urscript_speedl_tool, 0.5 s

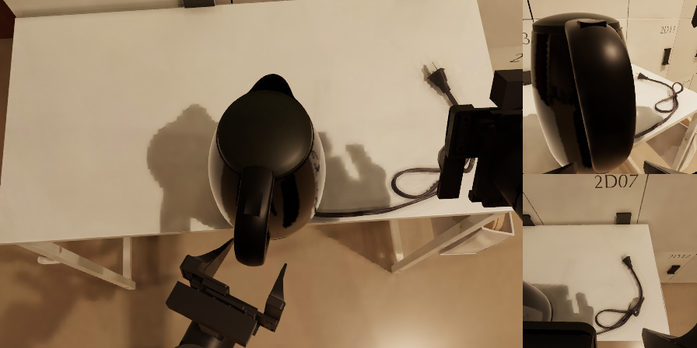R 232 562 197, -3 65 76, 100 0 5, 74. L -19 700 106, 44 16 89, 90 -2 -44, 74. Camera 785, -2 95 31, 100 2 0

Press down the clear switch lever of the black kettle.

speedl(in_tool([0.000, 0.000, 0.000, 0.00, 0.00, 0.00]), a=5) # right
rq_move(0) # right
speedl(in_tool([0.005, -0.001, -0.039, 0.00, -0.10, 0.00]), a=5) # left
rq_move(0) # left
